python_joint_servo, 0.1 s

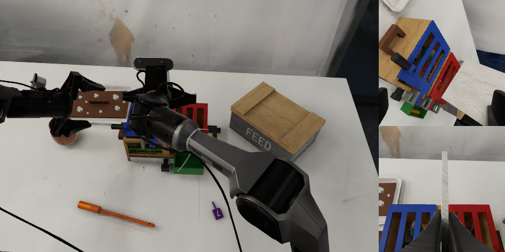R joints 48 113 -102 -54 55 75, 416 40 261, 84 1 -54, 2 -100 1, 6. L joints 8 84 -58 -63 52 -2, 375 215 235, 56 -58 -59, 44 -40 81, 99. Camera -152 -69 821, 63 5 -77, 8 -100 0
right.servo_j([0.842, 1.981, -1.777, -0.946, 0.967, 1.307])
right.gripper.move(0.006)
left.servo_j([0.140, 1.464, -1.016, -1.092, 0.910, -0.038])
left.gripper.move(0.099)

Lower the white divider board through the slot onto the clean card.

right.servo_j([0.849, 1.980, -1.723, -0.982, 0.930, 1.368])
right.gripper.move(0.000)
left.gripper.move(0.100)
